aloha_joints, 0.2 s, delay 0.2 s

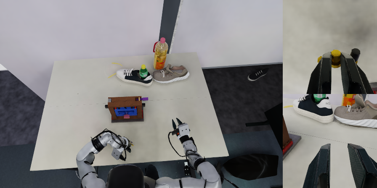R joints -24 -103 65 -19 86 -37 -6, 326 -246 164, 95 25 -18, 27 -96 8, 20. L joints -59 39 -50 -4 44 -71 -67, 230 17 47, 7 -31 -95, 64 75 -19, 10. Camera 36 -40 1035, 47 -3 -88, -5 -100 1
[-1.026, 0.673, -0.875, -0.068, 0.760, -1.236, -1.171, 0.13, -0.424, -1.801, 1.130, -0.326, 1.500, -0.645, -0.103, 0.25]

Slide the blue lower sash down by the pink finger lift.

[-1.032, 0.674, -0.875, -0.068, 0.744, -1.238, -1.170, 0.00, -0.424, -1.801, 1.130, -0.326, 1.500, -0.645, -0.103, 0.26]
